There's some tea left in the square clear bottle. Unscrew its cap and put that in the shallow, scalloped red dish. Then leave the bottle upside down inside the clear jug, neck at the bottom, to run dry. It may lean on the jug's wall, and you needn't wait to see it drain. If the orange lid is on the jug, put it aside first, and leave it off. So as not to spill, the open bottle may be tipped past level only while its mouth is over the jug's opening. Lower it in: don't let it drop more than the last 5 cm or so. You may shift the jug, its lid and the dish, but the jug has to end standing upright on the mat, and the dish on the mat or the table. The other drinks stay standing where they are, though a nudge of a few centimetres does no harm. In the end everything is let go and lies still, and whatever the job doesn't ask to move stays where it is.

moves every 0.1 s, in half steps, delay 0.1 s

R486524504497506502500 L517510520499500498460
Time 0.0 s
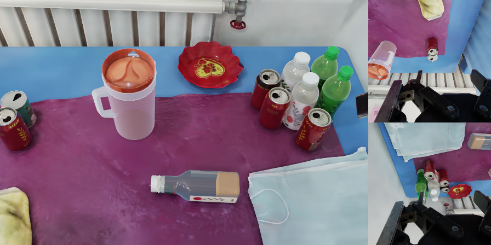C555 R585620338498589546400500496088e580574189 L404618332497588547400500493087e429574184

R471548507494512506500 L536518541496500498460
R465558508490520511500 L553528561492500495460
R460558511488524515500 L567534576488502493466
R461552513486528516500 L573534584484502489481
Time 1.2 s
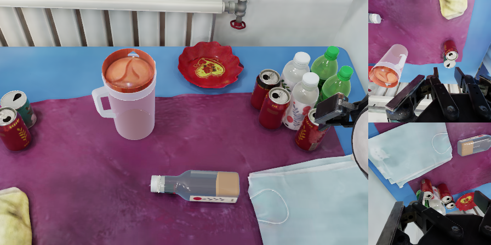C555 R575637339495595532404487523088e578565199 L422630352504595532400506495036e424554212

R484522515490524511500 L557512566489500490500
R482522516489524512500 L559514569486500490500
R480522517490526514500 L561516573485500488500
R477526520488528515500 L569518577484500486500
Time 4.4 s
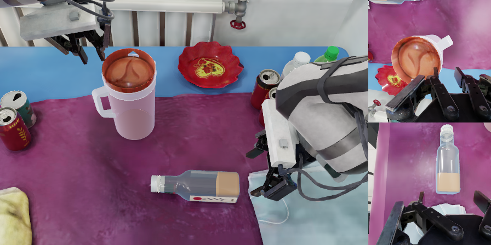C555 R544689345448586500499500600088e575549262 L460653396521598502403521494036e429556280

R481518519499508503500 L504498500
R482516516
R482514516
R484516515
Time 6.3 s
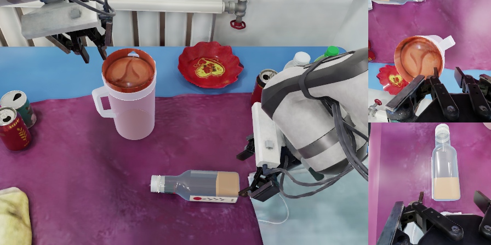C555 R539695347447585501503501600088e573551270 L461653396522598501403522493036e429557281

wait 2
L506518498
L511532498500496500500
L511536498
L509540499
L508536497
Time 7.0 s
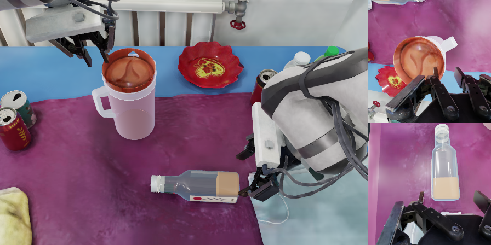C555 R539695348447585501503500600088e573551270 L462656396522598500403522492036e430557282

L505532497503496501500
L506528494
L503522493
L505522492
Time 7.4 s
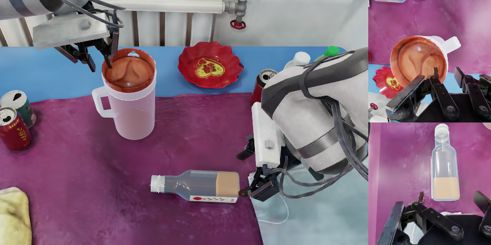C555 R539695348447585501503500600088e573551270 L463660397522598500403522491036e430558284

L505522492
L505522492
L502516492
L500512493
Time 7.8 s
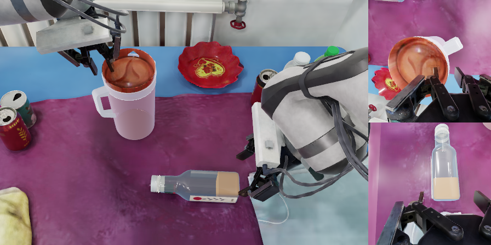C555 R539695348447585501503500600088e573551270 L464663396522598500403522491036e431559284

L500506493
L498504494
L498504494
L498504494
L498504494
L498504494
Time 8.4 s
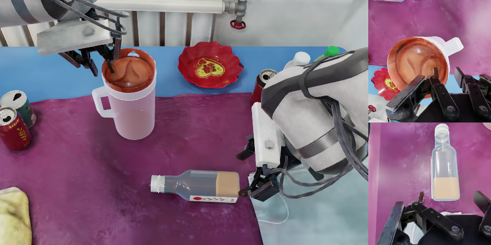C555 R539695348447585501503500600088e573551270 L464663396522598500403522491036e431559285

L500504493
L501500490
L502496492
L502494492
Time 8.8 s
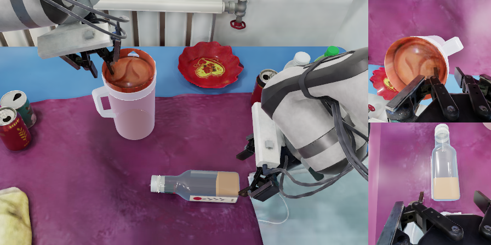C555 R539695348447585501503500600088e573551270 L464665397522598501403522490036e431559285

L502492492
L502492492
L502492492
L502492492
L502492492
L502494492
L500494493
L500496496
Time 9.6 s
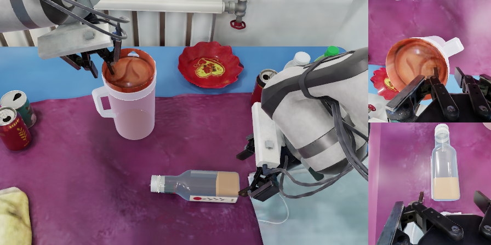C555 R539695348447585501503500600088e573551270 L464664396522598502403522490036e431558284

hold
hold
hold
hold
R494524502 L498500501502498499464
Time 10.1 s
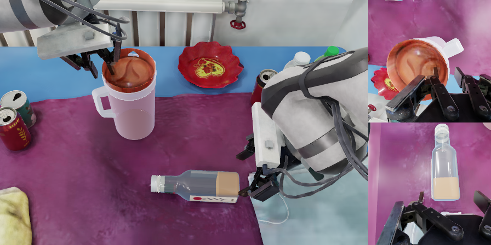C555 R539695348447585501503500600088e573551271 L464664395522598502403522490036e431558283

R488550503 L498500501502498499464
R481576503501500497500 L497500499500500500466
R473592503 L499500498500500500482
R473584503497498495500 L499500498500500500488
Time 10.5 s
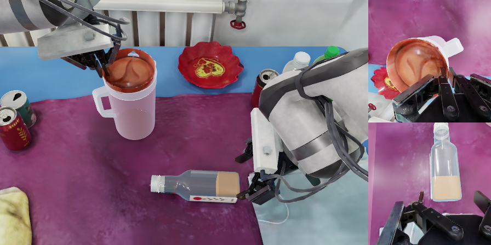C555 R539700348447584503505499600088e572552275 L464664396522598503403522490012e431558283

R474570505 L499500498500500500488
R481542507 L499486498500500500488
R487518509 L499474498
R492502505 L499446498
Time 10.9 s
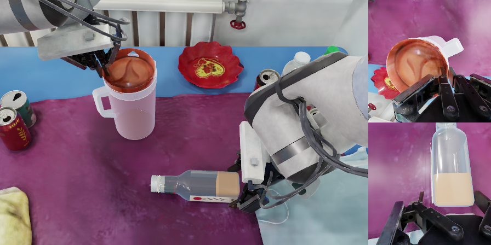C555 R536711348448585501504501600088e570557286 L464664396522598503403522490011e431558283

R492494503 L497422499
R493492500 L493406481
R493492500 L485400469497504499490
R493492500 L481412462
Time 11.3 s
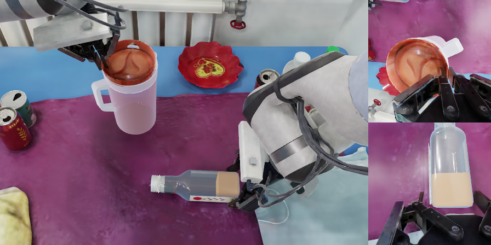C555 R536712348448585501504501600088e570558287 L465655394523597503403523490011e430556279

R493492500 L471438443498508501490
R493492497 L464464426498514501490
R493494497 L461484409498520504490
R495494496 L466492424498516501490
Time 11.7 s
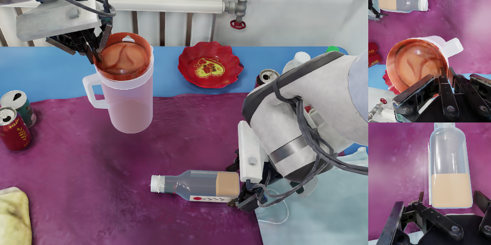C555 R536712349448585501504501600088e570558287 L462646387523597502403523493011e429552270

R496494498 L466498422498518501490
R498494497 L464504418500520500490
R498494497 L462508411500524500490
R498494497 L468504432500518500490
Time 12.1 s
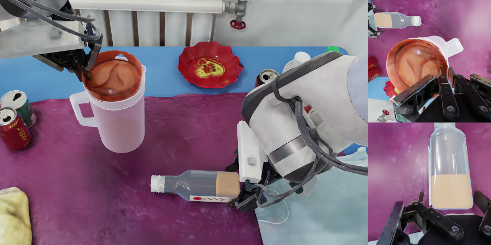C555 R536712349448585501504501600088e570558287 L459647375522598499402522500011e427550261

R498494497 L472516437502518499490
R498494497 L474530441503520498490
R498494497 L473546439503524498490
R498494497 L478536455503518498490
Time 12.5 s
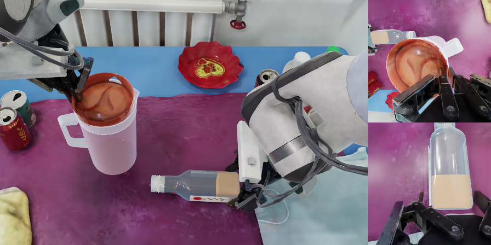C555 R535712349448586501504501600088e569558287 L455651364521598497403521509011e426548254

R499494498 L481546467502518496490
R501494497 L485554476503520498490
R501494497 L487568480503522498490
R501494497 L490552488503518498490
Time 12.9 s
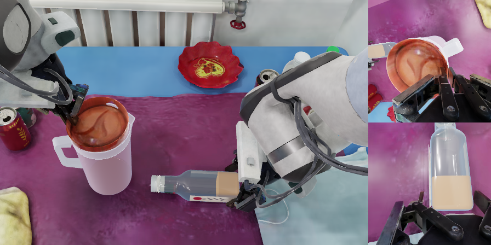C555 R535712348448586501503501600088e569558287 L453660358521598495404521517011e426548252

R501494497 L493560497501518497490
R501494497 L497574502501522497490
R501494497 L498604501499524498490
R501496497 L497604499497520499490
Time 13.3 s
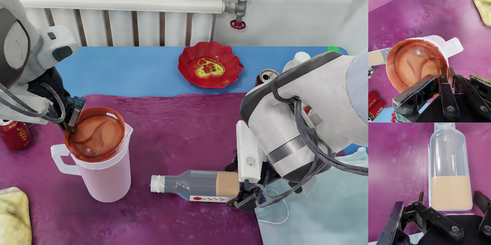C555 R535711349448586502503500600088e569558287 L452664357522598497406522525011e426548252

R501498494 L498632494494522502490
R501498494 L500662493492524503490
R500500493 L501660490491520504490
R500500493 L500660486486516504490
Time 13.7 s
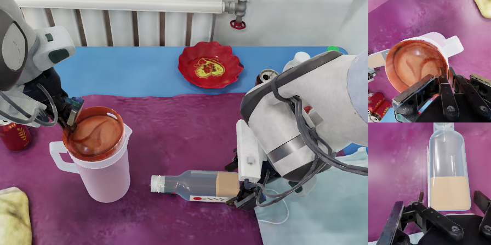C555 R535711349448586502503500600088e569557287 L451665358523597499408522533011e425548252

R500500500 L500500500500500500490
L500500500
L500494496
L500496496
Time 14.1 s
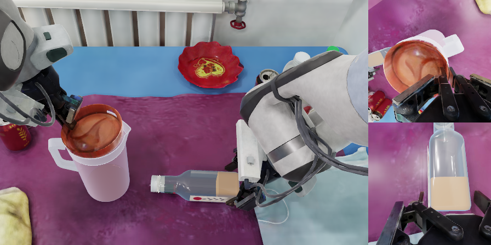C555 R535711349448586502503500600088e569557287 L451664360524597501408522534011e425548252

L500496496
L500496496498502501524
L500496496500502500524
L500496496498502501524
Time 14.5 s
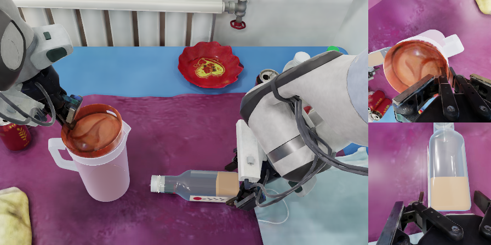C555 R535711349448586502503500600088e569557287 L451664360524597501408522533016e425548252

L499494498500502500514
L500492500
L500492500
L500492500
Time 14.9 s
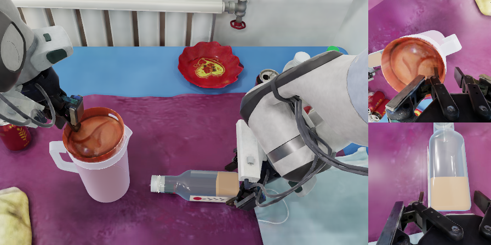C555 R535711349448586502504500600088e569557287 L451665359524597500408522533035e425548252

L500492500
L501492502
L499492503
L499492503
L501492502
L501488494
L502484489
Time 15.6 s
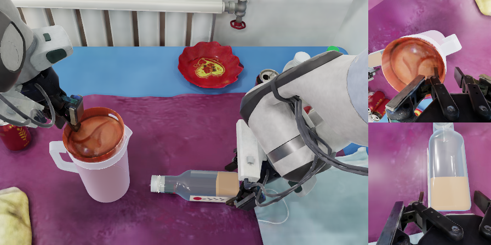C555 R535711349448586502504500600088e569557287 L451664359524597501408522533035e425548252

L505480482
L507478477
L506480480
L506484484
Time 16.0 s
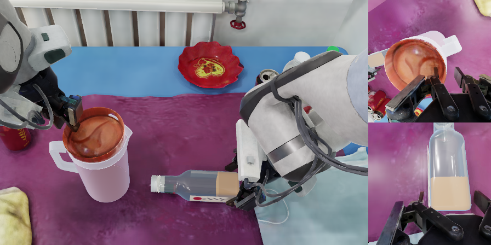C555 R535711349448586501504500600088e569557287 L451663358524597501408522533035e425548250

L505490490
L506494494
L506496494
L505494497
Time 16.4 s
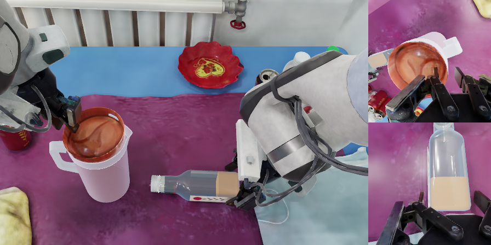C555 R535711349448586502504500600088e569557287 L451662356524597502408522534035e425548247

L505494497
L505494497
L505494497
L505494497
L505494497
L503494501
L501494502
L498496504
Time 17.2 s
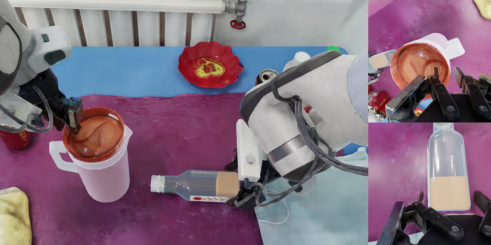C555 R535711349448586502504500600088e569557287 L452662356524597501409522534035e425548247

L498496504
L498498504
L498498504
L498498504
L498498504
L498498504
L498498504
L498498504
L498498504
L498498504
L498498504
L497500502
L497502502
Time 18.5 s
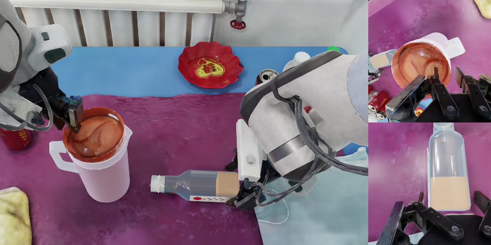C555 R535711349448586501504500600088e569557287 L452661356524597501409523534035e425548247

L497502502
L497504502
L492508503498500501492
L489512505498500501492
L485514507498500501493
L485514507
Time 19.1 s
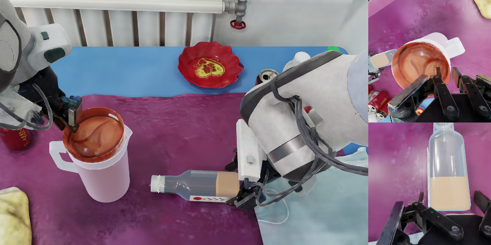C555 R535711349448586501504500600088e569557287 L452661356524597501409523534027e425548247

L487514506
L492516505
L492516505
L493514504
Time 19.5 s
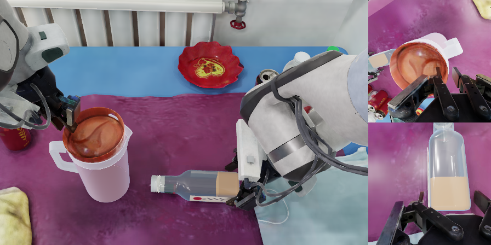C555 R535711349448586501504500600088e569557287 L451661356524597501408523533027e425548247

L494510506
L494508506
L494508506
L494508506
L494508506
L495508508
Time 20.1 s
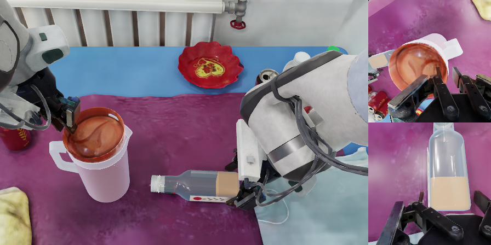C555 R535711349448586501504500600088e569557287 L451662356524597500408523533027e425548248

L497506507
L498504508
L497500507
L497500507
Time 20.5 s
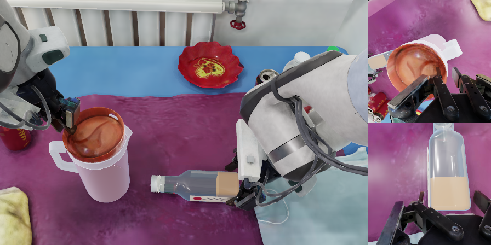C555 R535711349448586501504500600088e569557287 L450663356524597499408523533027e425548249

L499500506
L499500506
L499500506
L499500506
L499500506
L499500506
L499500506
hold
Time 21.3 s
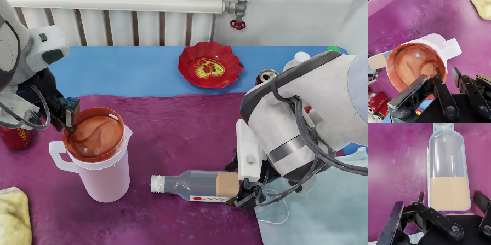C555 R535711349448586501504500600088e569557287 L450663356524597500409522534027e425548249

hold
hold
hold
L500500500501500502472
L499498498500500500472
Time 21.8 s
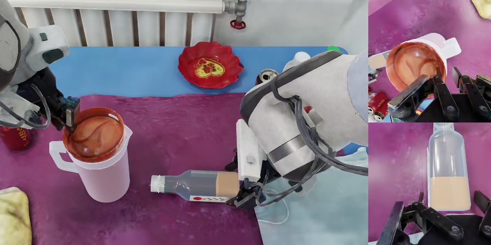C555 R535711349448586501504500600088e569557287 L450663357524597500409522534026e425548249

L499498498500500500474
L499498498500500500490
L501500497500500500494
L501500497500500500494
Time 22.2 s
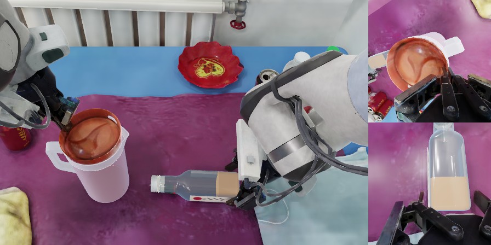C555 R535711349448586501504500600088e569557287 L450662357524597500409522534006e425548249

L501490497500500500494
L501478497
L501460497
L500442496
L498430489
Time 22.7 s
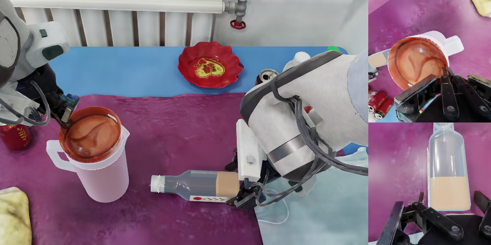C555 R535711349448586501504500600088e569557287 L450661358524597501409522535005e425548249

L497420485
L498438482
L497458481
L499478479
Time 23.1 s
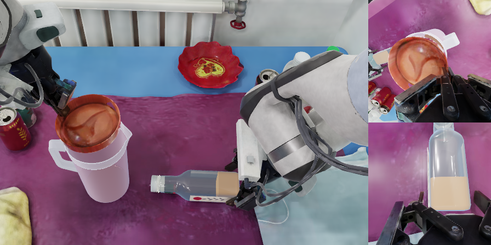C555 R535711349448586501504500600088e569557287 L450652359524597501409522536005e424548246

L499488479
L499490479
L500490481
L499490484
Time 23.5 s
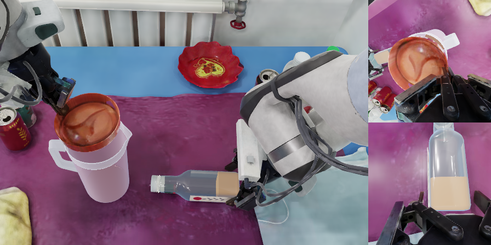C555 R535711349448586501504500600088e569557287 L450651358524597500409522535005e424548245

L499490487
L498494489
L498496489
L499498491
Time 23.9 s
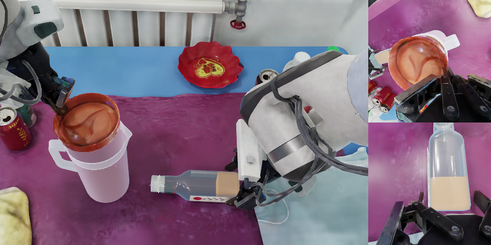C555 R535711349448586501504500600088e569557287 L450650358524597500409522534005e424548245

L499498491
L499498491
L499498491
L501498490
L499498491
L499498491
L500500493
L500500493
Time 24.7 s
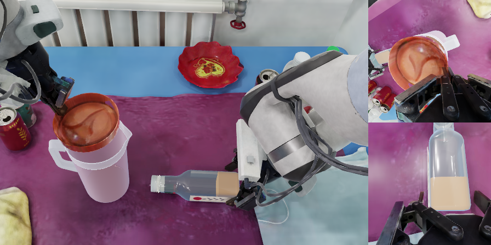C555 R535711349448586501504500600088e569557287 L450650357524597500409522534005e424548244

L500500493
L500500493
L500500493
L500500493
L500502493
L501502494
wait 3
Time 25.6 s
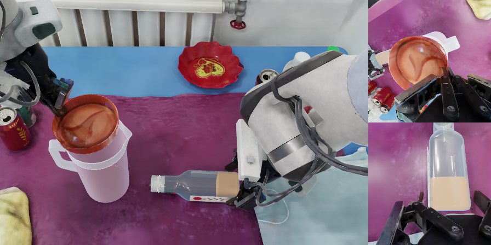C555 R535711349448586501504500600088e569557287 L450650357524597500409522534005e424548243

hold
L505494508
L509488518
L520488542
L529486567
L538492589500506500495
L545504607496510500495
